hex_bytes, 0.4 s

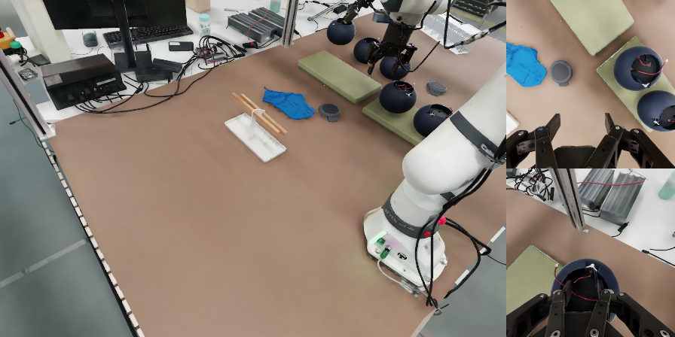R 483 611 1467, -45 88 11, 30 4 95, 49. L 480 528 906, 1 100 -2, 100 -1 4, 76. Camera 764, 7 76 65, 100 -9 0

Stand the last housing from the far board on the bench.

665B948E983D7FF83538796963AA5F8107DA15D23E
